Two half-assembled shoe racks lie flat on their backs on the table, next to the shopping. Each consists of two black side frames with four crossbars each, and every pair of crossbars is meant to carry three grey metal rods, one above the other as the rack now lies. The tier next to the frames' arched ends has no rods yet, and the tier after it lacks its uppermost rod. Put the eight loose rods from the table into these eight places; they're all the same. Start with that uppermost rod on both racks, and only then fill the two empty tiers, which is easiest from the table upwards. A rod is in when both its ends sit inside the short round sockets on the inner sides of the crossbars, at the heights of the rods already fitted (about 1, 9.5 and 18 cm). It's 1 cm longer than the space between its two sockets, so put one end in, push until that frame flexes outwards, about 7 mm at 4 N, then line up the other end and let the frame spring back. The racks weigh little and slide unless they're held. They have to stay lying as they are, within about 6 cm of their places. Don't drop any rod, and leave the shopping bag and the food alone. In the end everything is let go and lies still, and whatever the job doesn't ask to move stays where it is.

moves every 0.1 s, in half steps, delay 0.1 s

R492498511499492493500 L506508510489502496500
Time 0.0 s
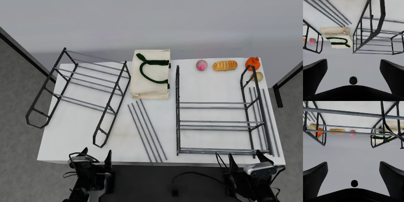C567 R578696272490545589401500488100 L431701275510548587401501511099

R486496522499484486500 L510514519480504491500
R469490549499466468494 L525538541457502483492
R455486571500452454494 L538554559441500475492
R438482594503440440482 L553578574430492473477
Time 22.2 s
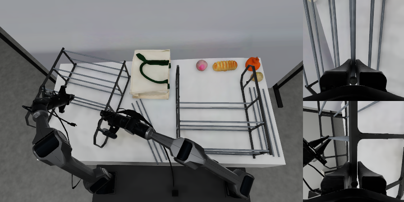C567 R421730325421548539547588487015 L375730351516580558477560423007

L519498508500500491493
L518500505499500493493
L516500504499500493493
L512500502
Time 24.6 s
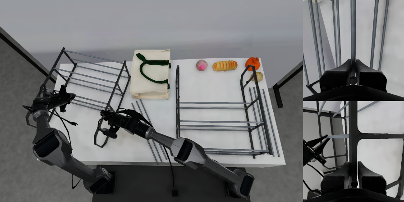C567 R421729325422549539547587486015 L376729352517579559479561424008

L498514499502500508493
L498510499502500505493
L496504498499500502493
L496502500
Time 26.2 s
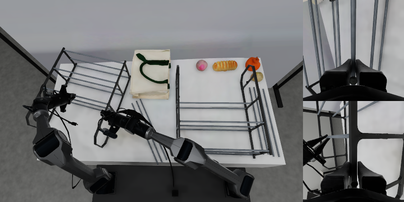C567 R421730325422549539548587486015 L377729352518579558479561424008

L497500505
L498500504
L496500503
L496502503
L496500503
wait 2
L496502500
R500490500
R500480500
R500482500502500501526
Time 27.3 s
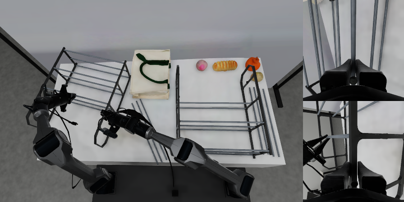C567 R422730325422549539548587486015 L377729352518579558479561424007

R500484500502500501526
R499480502503500504520
R494468503504500509500
R492466502504500509500
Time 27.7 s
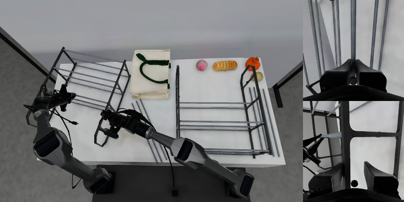C567 R423732325424553538552584485040 L377729353517579559479561424007

R492466502504500509500
R494468503504500509500
R509458500502500505500 L502500496500502500518
R523450496500500500500 L504500497500502500518
R563442502490506493500 L502486488499504502513
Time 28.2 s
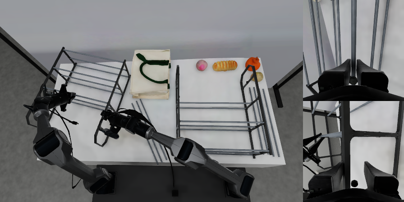C567 R424731324425554538553584486040 L376729354515578560481562424023

R595436513482514488500 L510474473496508500500
R637440533471524486500 L534458471495516502500
R662444549462532486500 L559448471493524505500
R674452549456538490500 L604444481488538509500
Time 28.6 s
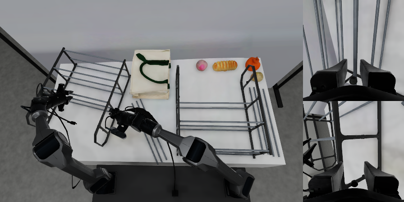C567 R443725325435567536560574470040 L376723351515578561479563425024

R676458541455540491500 L642446491485550515500
R675462529456542492500 L670458497482556516500
R675462522458542493500 L680468500484556516500
R675462518462544495500 L679484502486554513506
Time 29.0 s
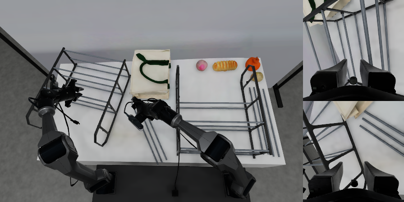C567 R473722330450581530557557441040 L400715353523583551456556430024

R675462518463546496500 L678496503489552512506
R675462518469546499500 L676502503492552511505
R675464518471548498500 L677502501492550511500
R676466520478548499495 L675502500495548513500
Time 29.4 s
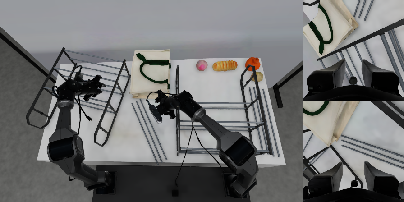C567 R499718332459588525544543421040 L426714355530585543439552441030

R676468520480550498495 L674506499495548513500
R676470520484550500495 L672510498498546512506
R676472520487552500500 L670510497500544512506
R678474517491554500500 L669510494503542511505
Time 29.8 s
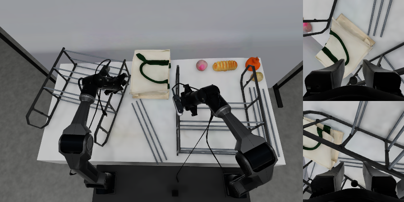C567 R531715334469592524519530406034 L458714358537586535422549460036

R678476515494554499500 L669508494506542510500
R682480513494556499500 L668506496511540508500
R683482511496556500500 L668504496516538509500
R683482506496558500495 L664506496519536508500
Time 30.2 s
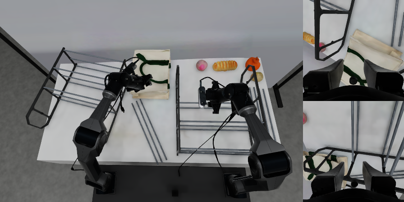C567 R560713336477594526490525404034 L487715358542585532415549480038

R682482504498558499495 L662508495520534509500
R683484499498558499500 L634524500517526507500
R683484495501558498500 L612536504514520508500
R684488493501560498500 L569542508508512507500
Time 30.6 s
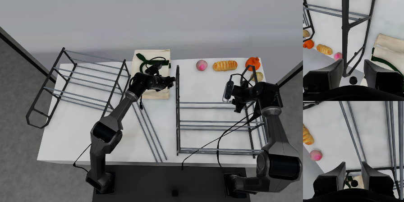C567 R585713336485595528464521409030 L510717358546583533413550496038

R685490494503560499500 L540542510505508507500
R684506493500560500500 L517526507503506506500
R682522492497558501500 L505512503503504506500
R673550492493556501500 L501502498503504506500
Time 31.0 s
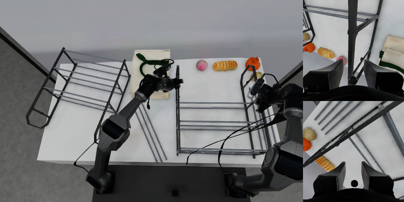C567 R617714334495595530433519428030 L517723360546582534413549499038

R665568494491554504500 L500500496502506505500
R645596497487552507500 L501500494502506505500
R631614498488550509500 L501500494502506505500
R598634499484550512500 L499502493502506505500
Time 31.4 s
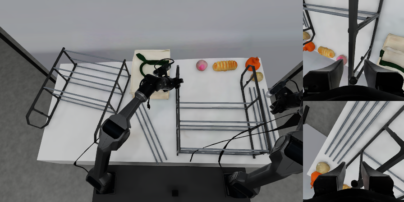C567 R639731331497598520415508448030 L517723361546582534413549499038

R576644498483550514500 L499504493500504504500
R534630500482552516500 L498504495
R502612501482552516500 L497502496
R466582504481552515500
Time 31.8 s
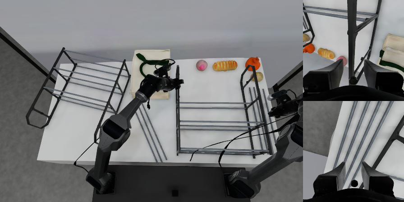C567 R645755329489599508404492473030 L517723360545583534412548501038

R443562505481552515500
R442544507485540510500
R455532507490528506500
R481516510497516501500
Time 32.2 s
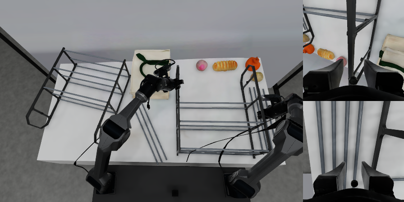C567 R635764328483599499401483496030 L517723360545583533412547501038

R496504511501510498500
R505498512504506497500
R506498510504504497500
R506498510
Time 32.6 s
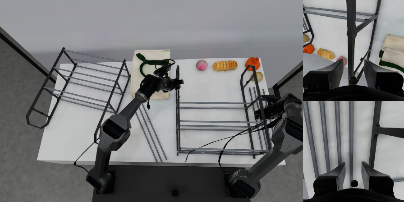C567 R633765328483599498401483499030 L517723360545583533412547501038

R506498510
R507498508
R505498507
R503498506
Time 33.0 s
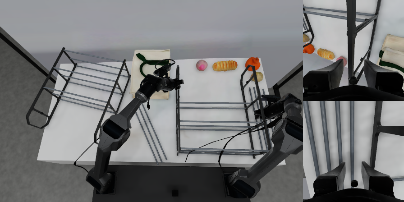C567 R634765329484599499401484500030 L517723360545583533412547501038

R503498504
R503498504
hold
hold
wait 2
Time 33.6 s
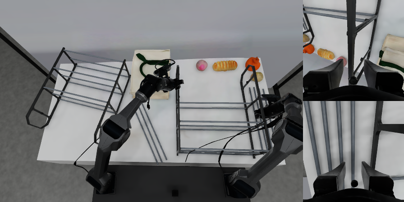C567 R634765329484599500401484500029 L517723360545583533412547501038

hold
R498512499 L510516507
R496524498 L519532515
R496532500 L524542518
R493536496 L527546517
R491532495 L521530511
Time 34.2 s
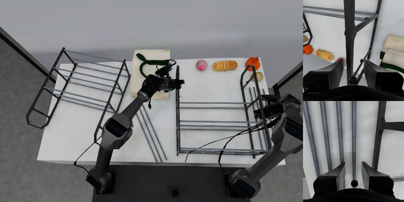C567 R635769330485599501401485501030 L519729362544583533412547501038

R491526495 L515514506
R491520495 L511502506
R491514495 L509498505
R492512493 L507498504
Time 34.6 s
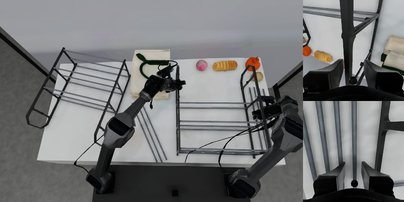C567 R634771330485599501401485501030 L520730363545583533412547501038

R492512493 L506502501
R492510493499498502471 L506502501501500498461
R492508493499498502471 L504502500500500500461
R494506494499498502486 L502502501500500500476
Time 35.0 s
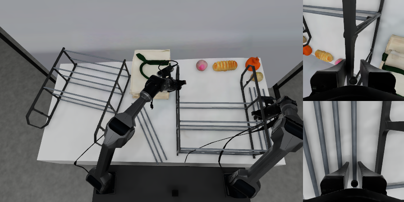C567 R634772330485599501401485502007 L521730363545583534412547501013

R494506494497496501494 L500502500500500500487
R494506494497496501494 L500500500500500500487
R494506494497498501494 L500502500500500500487
R494504494
R494504494
R496504495
R496504495
R497504496
R497504496
R497504496
R499504497
R497504496
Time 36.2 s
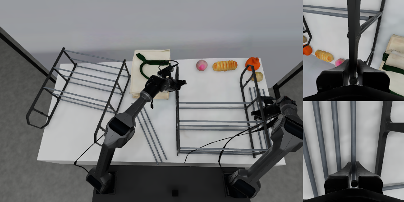C567 R633772330485599501401485501007 L521730363545583534412547502013

R497502496
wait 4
R501502498500500500514
R501502498500500500510
R501502498500500500506
R505502498
R505502498
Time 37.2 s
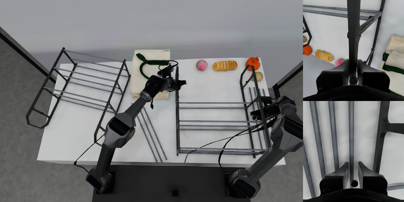C567 R632772330484599500401484500017 L521731363545583534412547502013

R505502498
R505504498
R505506498
R505508498
R505508498
R505508498
R505508498
R505508498
R505508498
R505508498
R505508498
R505508498
R505508498
R505508498
R505508498
R505508498
R505508498
R505508498
R505508498
R505506498
R505506498500500500484
R505506498500500500484
R504506497500500500494
R504506497500500500494
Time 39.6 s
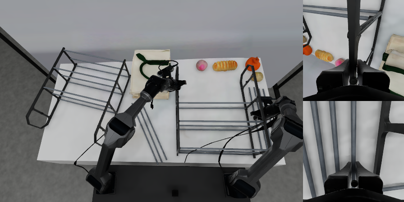C567 R633773330484599500401484500007 L521731363545583534412547502013

R504504497500500500494
R503504499
R503504499
R503504499
R503504499
R503504499
R503504499
R503504499
R503504499
R503504499
R503504499
R503504499
R503504499
R503504499
R506482501 L500502500
R510462503 L500506500
R534436512506498497494 L500510500
R561410522512496495494 L500514500
R591388538523492487494 L500512500
R607374551530490482494 L498510499
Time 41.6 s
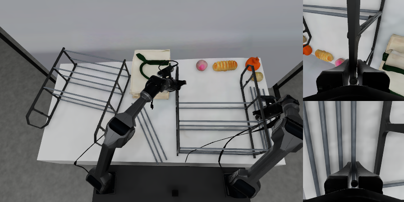C567 R636769331483599501401483498007 L521731363545583534412547502013

R580352555533486477494 L498512499
R547332555531482476494 L501512498
R498312558530476471494 L498510499
R463302564527470467494 L498510499
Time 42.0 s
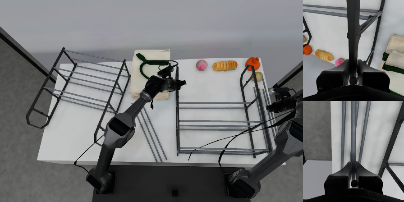C567 R647753337491599513401493489007 L521731363545582534412547502013

R423308570524464461494 L500510500
R404318573522460455494 L500510500
R379344571519458453494 L499510497
R365364568518458455494 L498508499
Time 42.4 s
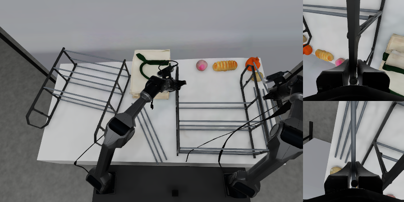C567 R634729348506598521407513467007 L521731363545582535412547502013

R352392563516458458494 L500508500
R343412558516458463494 L500508500
R339432558519458465494 L499508497
R338442560522460469494 L498508499
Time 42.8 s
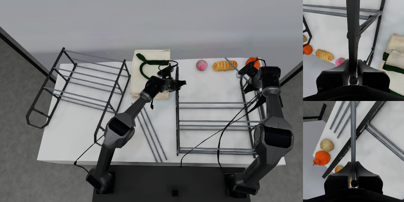C567 R605719358521594527427533440007 L521731363545582535412548502013

R339454562528464474494 L500506500
R342462564534466480494 L500506500
R369478556533474486494 L500506500
R395488547530480491494 L500506500
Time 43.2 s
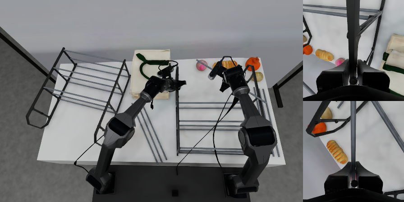C567 R582719366525588540445547430007 L521731363545582535412548502013

R443502533524488497494 L500506500
R484512521520492502494 L498506499
R505504507515492501494 L498504499
R508492498513490500494 L498504499
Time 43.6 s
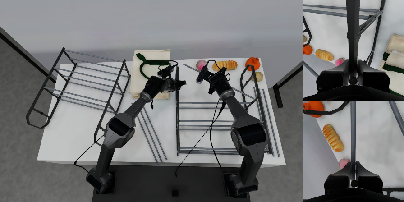C567 R572729368524585547455552428007 L521731363545582535412548502013

R508472502513494500494 L498504499
R506452510515496501494 L500504500
R505442516517500502494 L500504500
R505440516516500504494 L498504499
